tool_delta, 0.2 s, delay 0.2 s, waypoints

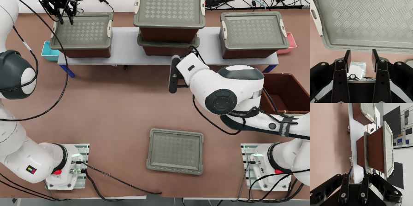R 111 659 391, -11 70 71, 8 -71 70, 40. L -405 644 604, -7 95 -30, 100 8 0, 40. Camera 1036, -2 95 32, 100 3 0

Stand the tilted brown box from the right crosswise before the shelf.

R426510473521485542501 L500501502501500502499
